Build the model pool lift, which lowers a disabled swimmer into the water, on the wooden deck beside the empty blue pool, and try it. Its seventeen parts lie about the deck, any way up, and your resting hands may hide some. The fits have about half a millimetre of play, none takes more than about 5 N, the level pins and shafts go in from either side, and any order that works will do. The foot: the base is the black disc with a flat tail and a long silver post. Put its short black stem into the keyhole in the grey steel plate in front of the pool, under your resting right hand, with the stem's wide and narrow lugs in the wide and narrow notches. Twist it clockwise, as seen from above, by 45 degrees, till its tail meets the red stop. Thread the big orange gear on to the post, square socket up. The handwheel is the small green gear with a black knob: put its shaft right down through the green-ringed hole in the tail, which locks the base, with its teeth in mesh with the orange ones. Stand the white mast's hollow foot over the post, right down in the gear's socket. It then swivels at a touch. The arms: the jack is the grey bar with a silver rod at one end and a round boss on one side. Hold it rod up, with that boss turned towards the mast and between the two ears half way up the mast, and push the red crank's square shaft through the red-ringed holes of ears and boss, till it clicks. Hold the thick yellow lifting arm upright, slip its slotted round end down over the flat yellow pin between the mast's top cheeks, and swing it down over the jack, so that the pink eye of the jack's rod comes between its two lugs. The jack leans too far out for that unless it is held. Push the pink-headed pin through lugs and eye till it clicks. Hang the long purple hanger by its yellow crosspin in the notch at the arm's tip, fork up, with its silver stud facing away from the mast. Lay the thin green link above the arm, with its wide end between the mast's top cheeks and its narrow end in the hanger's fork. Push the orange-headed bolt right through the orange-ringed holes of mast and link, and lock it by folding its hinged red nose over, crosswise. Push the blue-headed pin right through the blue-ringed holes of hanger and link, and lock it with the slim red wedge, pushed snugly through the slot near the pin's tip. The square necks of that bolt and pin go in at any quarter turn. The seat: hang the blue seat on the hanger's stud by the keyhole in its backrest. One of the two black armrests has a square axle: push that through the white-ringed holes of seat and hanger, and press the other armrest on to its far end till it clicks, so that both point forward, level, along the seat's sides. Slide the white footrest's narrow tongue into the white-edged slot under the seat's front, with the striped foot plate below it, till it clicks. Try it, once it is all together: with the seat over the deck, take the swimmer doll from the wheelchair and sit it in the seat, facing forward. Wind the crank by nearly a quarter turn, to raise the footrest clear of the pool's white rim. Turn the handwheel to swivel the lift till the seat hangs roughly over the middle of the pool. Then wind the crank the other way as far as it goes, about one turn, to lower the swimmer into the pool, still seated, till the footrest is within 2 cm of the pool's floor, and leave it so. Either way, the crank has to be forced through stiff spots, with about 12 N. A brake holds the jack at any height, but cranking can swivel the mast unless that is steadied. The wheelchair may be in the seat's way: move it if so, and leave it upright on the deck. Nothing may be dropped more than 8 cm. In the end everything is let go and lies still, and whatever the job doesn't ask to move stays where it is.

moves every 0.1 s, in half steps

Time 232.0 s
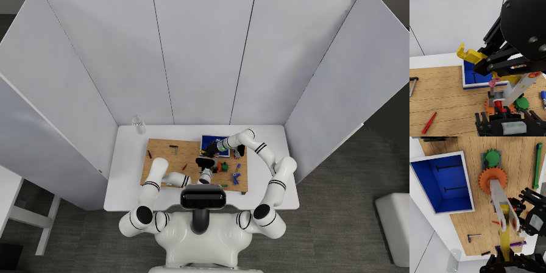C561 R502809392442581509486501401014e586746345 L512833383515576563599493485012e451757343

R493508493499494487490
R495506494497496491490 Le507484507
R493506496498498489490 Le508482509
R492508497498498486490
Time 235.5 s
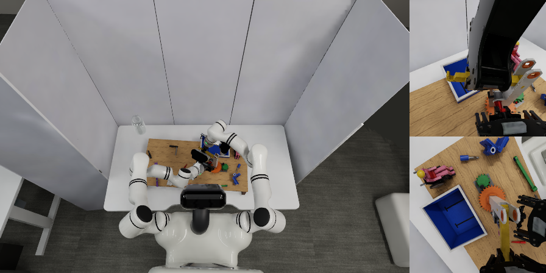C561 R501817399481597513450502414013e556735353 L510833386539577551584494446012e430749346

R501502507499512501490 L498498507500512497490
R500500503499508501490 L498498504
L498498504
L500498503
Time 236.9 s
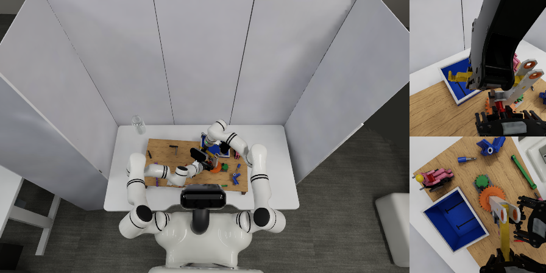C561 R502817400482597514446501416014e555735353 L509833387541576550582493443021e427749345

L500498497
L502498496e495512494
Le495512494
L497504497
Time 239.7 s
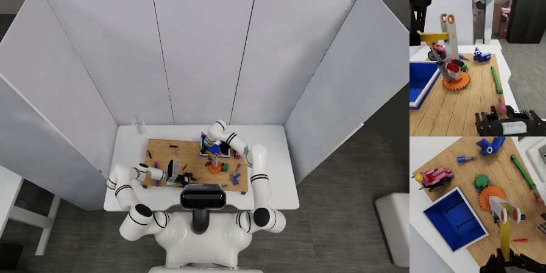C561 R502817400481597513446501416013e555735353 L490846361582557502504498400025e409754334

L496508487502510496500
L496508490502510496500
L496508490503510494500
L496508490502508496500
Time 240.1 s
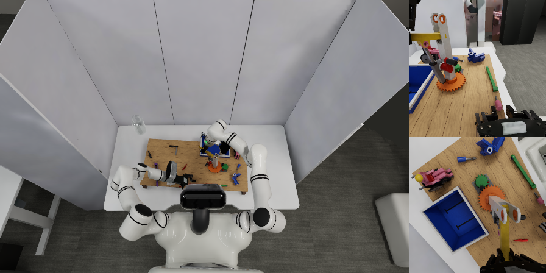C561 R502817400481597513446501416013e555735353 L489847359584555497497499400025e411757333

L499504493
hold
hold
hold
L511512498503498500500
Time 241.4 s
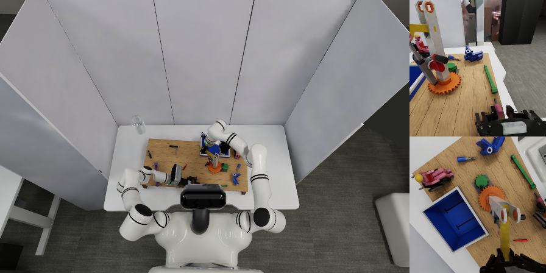C561 R502817400481597513446501416013e555735353 L495853358584554497497500400025e416763332

L513506505
L508502503
L506500503500498500490
L504500504500498500490
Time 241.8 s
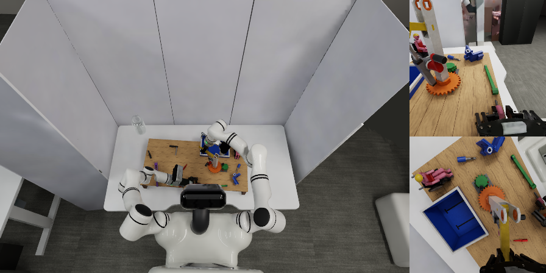C561 R502817400481597513446501416013e555735353 L497854358584554498497500400019e417764332

L503500506500498500478
L501500504500500500483
L501498504500500500486
L500498503500500500486
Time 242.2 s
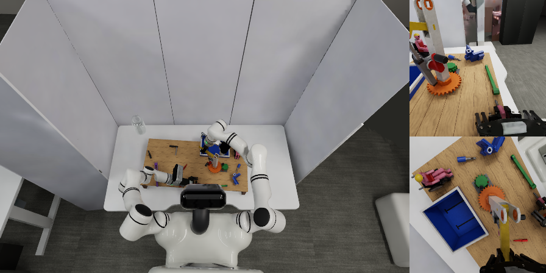C561 R502817400481597513446501416013e555735353 L497854358584554498497500400014e418764332

L501500501500500500486
hold
hold
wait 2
L500476503
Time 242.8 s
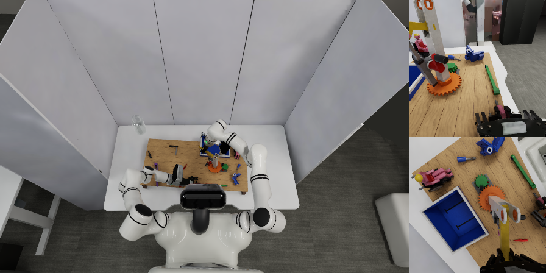C561 R502817400481597513446501416013e555735353 L497853358584554497497500400014e417763332

L498452507500498497490
L494440522499486490490
L493442528495474486490
L493452525492470483490
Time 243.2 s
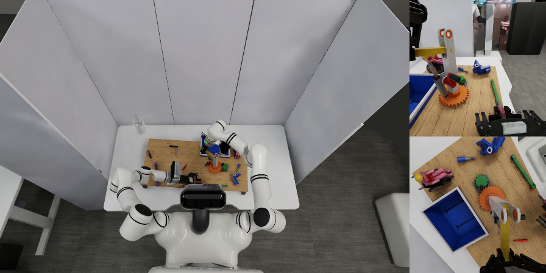C561 R502817400481597513446501416013e555735353 L498841361588547506508497400014e409758331

L492460527494470481490
L494464522492468480490
L496462520492468480490
L495466521492470480490
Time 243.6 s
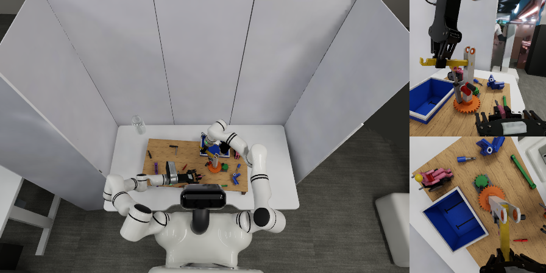C561 R502817400481597513446501416013e555735353 L498832366591534523528489405014e402761322

L494468522492470480490
L498472521491470481490
L502474520491470478490
L503478521491470478490
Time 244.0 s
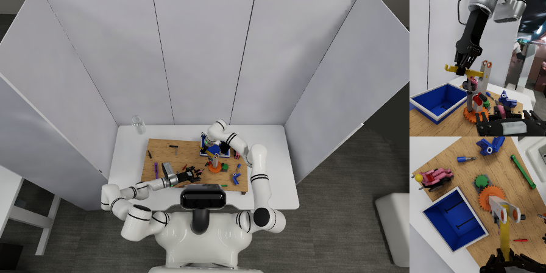C561 R502817400481597513446501416013e555735353 L498826371588523541546479414014e400767312

L505480520491470478490
L505482520492470480490
L505488520491468478490
L508492520491468478490
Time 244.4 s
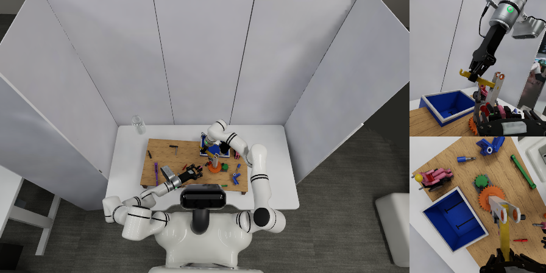C561 R502817400481597513446501416013e555735353 L499823376580513559559467427014e404775301

L509492522491470478490
L511492520491470478490
L509494522491470478490
L509498522491472478490
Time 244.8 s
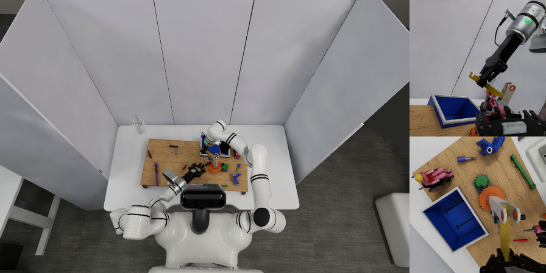C561 R502817400481597513446501416013e555735353 L501821380567505574567453442014e413783291

L506498521492474480490
L507496513495480486490
L505496512496490493490
L504500513497494497490e508504506
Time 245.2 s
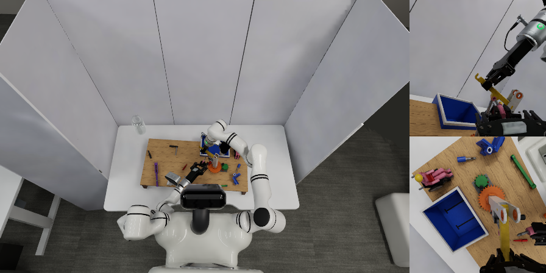C561 R502817400481597513446501416013e555735353 L502821383559503581569446452014e421787287

L504500513
L508498509500498497490
L507498510500498497490
L505498509
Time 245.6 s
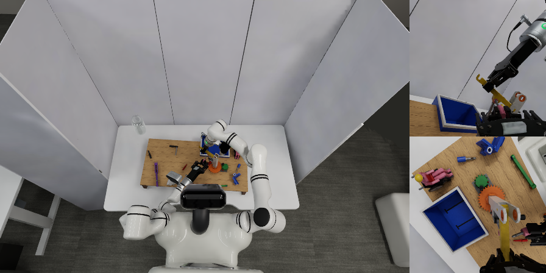C561 R502817400481597513446501416014e555735353 L503820385558502582569445453014e423787289

L503498506
hold
hold
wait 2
L500500500493506504490
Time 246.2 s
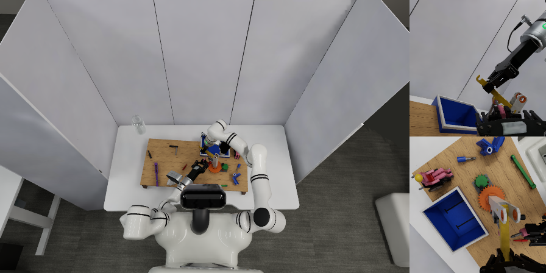C561 R502817400481597513446501416014e555735353 L504820386558503581569444453014e422787290

L500500500487516509490
L496502501485520514490
L496504501485520516490
L497502500484520515490
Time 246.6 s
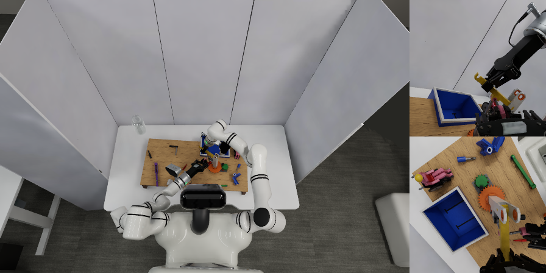C561 R502817400481597513446501416014e555735353 L504820386568517572566444450014e413782295

L496502501485520514490
L496502501493512510490
L497500500498504504490
hold
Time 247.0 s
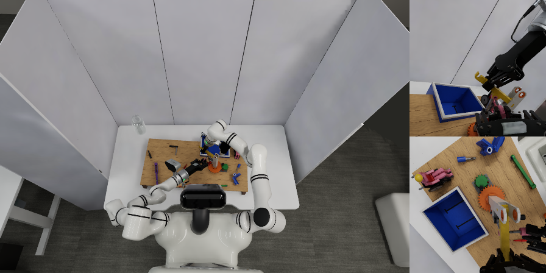C561 R502817400481597513446501416014e555735353 L504820386571524566566445448014e407778300

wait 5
L500500500
L501498501503500500490
L503498506
L505502509
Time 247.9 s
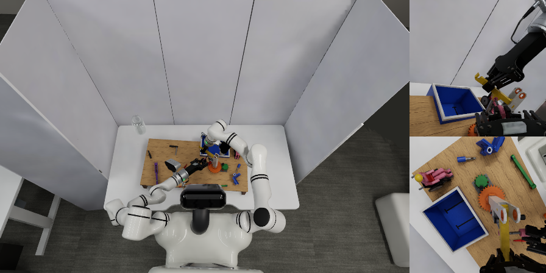C561 R502817400481597513446501416014e555735353 L504820387571523566566446448014e407778301

L507500507
L508498509
L507500510
L505500509
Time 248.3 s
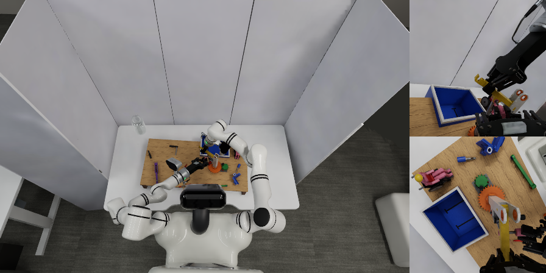C561 R502817400481597513446501416014e555735353 L505820388572523566566446448014e409778302

L505500509
L507500510
L507500510
L503500506
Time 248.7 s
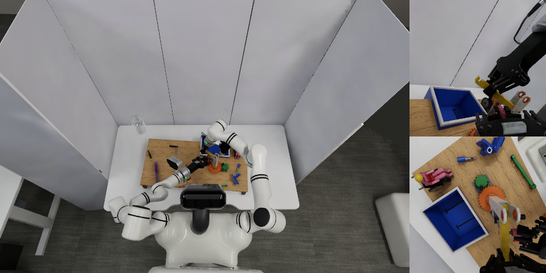C561 R502817400481597513446501416014e555735353 L506820390572523566566446448014e409779304

hold
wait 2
L503500506
L505500509
L505500509
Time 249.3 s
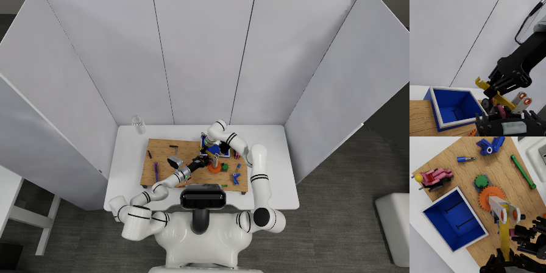C561 R502817400481597513446501416014e555735353 L506820391572523566566446448014e410779305

L504498507
L504498507
L505500506
L505500506
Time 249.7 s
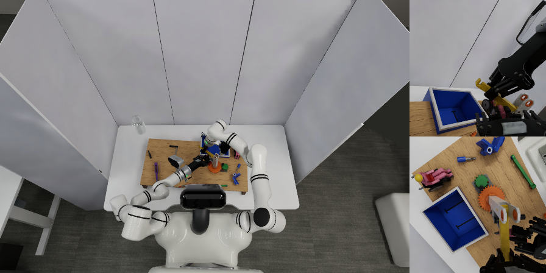C561 R502817400481597513446501416014e555735353 L507820392572523566566446448014e411779306

L504500504
L503498506
L503498506
L503498506
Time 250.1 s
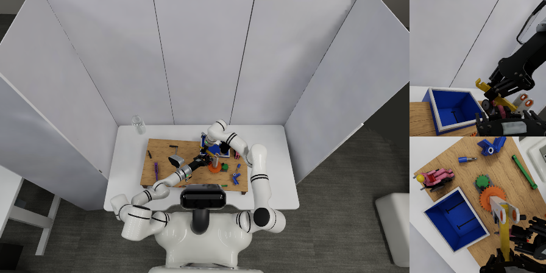C561 R502817401482597514446502416014e555735353 L508820392572523566566446448014e411779306

R496500496 L504498507
R496500496 L504498507
R495500494 L503498506
R493500493 L500500500
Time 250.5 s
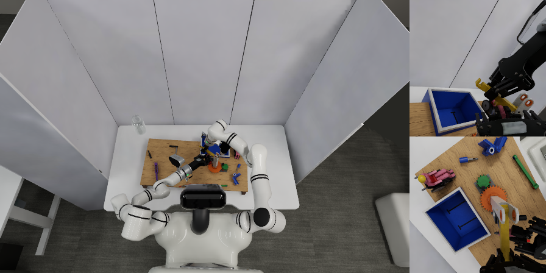C561 R503817401482597514445502416014e556735353 L508820393572523566566446448014e412779307

R493500493
R493500493
R493500493
R493500493
R493500493 L501498499500500500514
R493500493 L502498496500500500508
R495500494 L500498494500500500506
L499500496
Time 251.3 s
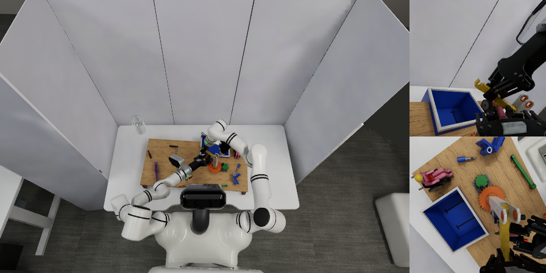C561 R502817400481597513446501416014e555735353 L508820392572523566566446448022e411779306

hold
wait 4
L484496485
L467490473
L458498457493504501500
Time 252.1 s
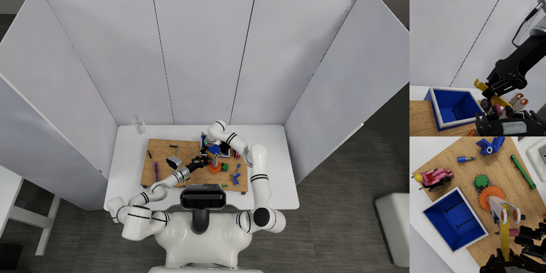C561 R502817400481597513446501416014e555735353 L504818388572523565565445448022e407777303

L455500446489508500500
L461502455489508500500
L465506453484512501500
L471506448482516498500
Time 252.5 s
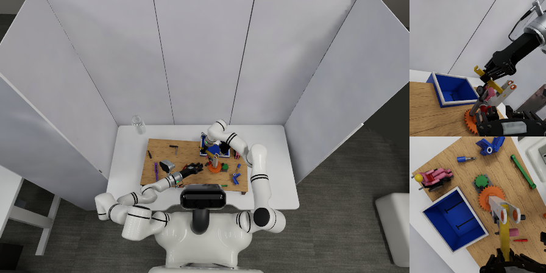C561 R502817400481597513446501416014e555735353 L497819377577529556560438449022e396766305

L472506461486512499500
L477504469490510501500
L483502470489510500500
L485502475492508500500
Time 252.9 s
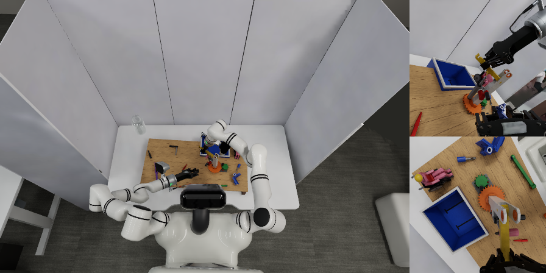C561 R502817400481597513446501416014e555735353 L492821370581534548557434451022e392756311

L488500481494506500500
L493500487494504500500
L495498488496504498500
L496498487496504498500
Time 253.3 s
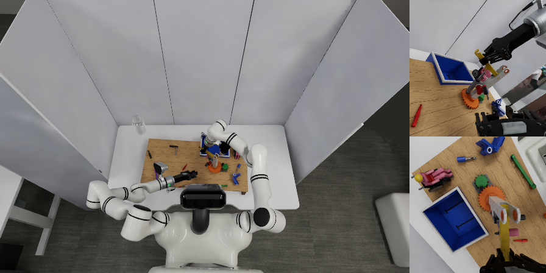C561 R502817400481597513446501416014e555735353 L491821367583535544555431452022e391752313

L493502490497504500500
L493502493497504500500e496498493
L493502493497504500500e495500488
L490506490497504503500
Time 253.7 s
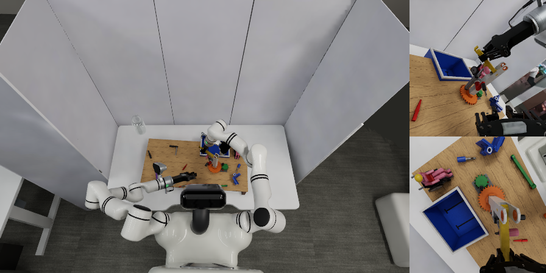C561 R502817400481597513446501416014e555735353 L490821365584536541553430453022e390751312

L493504493
hold
hold
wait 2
R497500494500490500490
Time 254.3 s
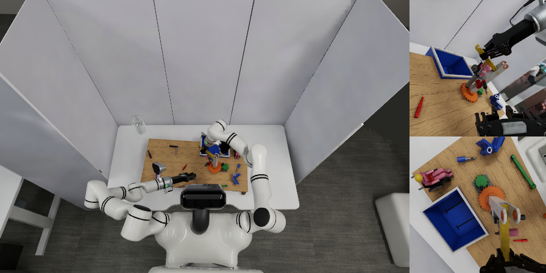C561 R502817400481597513447501415014e555735353 L489821364584537540553430453022e390750312

R495500488500478500490
R493500484500476500490
R493500484500476500490
R495500483500474500490
